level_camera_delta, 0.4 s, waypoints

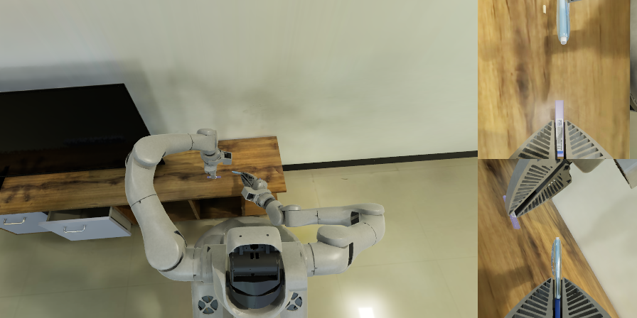R -2 1205 630, -46 40 79, 39 -71 58, 7. L -153 1228 639, -3 100 1, 3 1 -100, 9. Camera 1264, -2 86 52, 100 2 0

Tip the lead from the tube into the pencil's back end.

R551505506502500469494 L500518498499500497495
